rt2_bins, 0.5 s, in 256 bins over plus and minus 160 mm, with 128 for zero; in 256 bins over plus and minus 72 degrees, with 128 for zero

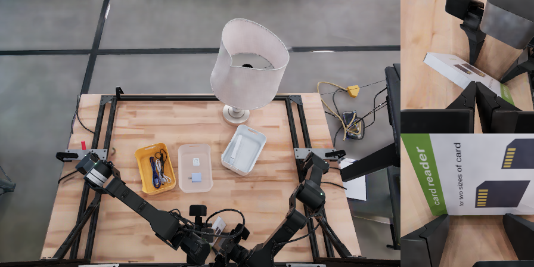R -286 -62 11, 39 58 -72, 82 -57 -2, 55. L -262 -21 93, 5 -56 -83, -99 5 -10, 0. Camera -313 4 1036, 43 0 -90, 0 -100 0

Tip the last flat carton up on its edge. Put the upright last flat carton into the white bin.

0 159 92 156 127 126 189 107 121 119 129 131 126 127 255
